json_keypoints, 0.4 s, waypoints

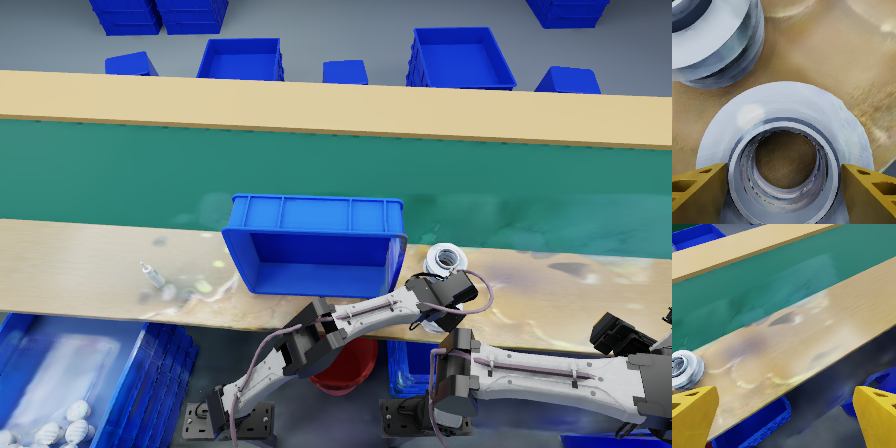R 62 -517 377, 71 -49 -51, -58 -81 -3, 82. L 248 -296 63, 33 -37 -87, -75 -66 0, 68. Camera -116 -24 974, 57 -1 -82, -2 -100 -1
{"right": {"points": [-22.9, -458.8, 438.3, 91.7, -475.8, 378.4, 32.2, -558.6, 375.0]}, "left": {"points": [208.2, -250.9, 166.8, 214.8, -324.6, 62.6, 280.7, -266.9, 62.8]}}

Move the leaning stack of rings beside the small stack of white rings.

{"right": {"points": [-22.9, -458.4, 438.2, 91.7, -475.7, 378.3, 32.4, -558.6, 375.6]}, "left": {"points": [208.3, -251.5, 166.0, 214.2, -323.3, 60.5, 280.2, -265.8, 61.3]}}
